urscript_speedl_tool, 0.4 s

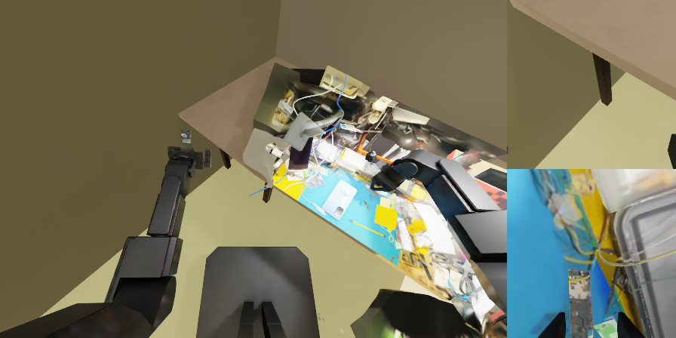R 475 567 256, 0 100 2, 83 -1 56, 32. L -233 518 383, -7 55 83, 99 13 0, 99. Base. Camera 597, 0 86 50, 100 0 0

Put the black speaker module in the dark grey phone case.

speedl(in_tool([0.006, -0.018, 0.036, 0.02, 0.03, 0.03]), a=5) # right
rq_move(171) # right
speedl(in_tool([0.000, 0.000, 0.000, 0.00, 0.00, 0.00]), a=5) # left
rq_move(3) # left
set_base([0.000, 0.000, 0.000])
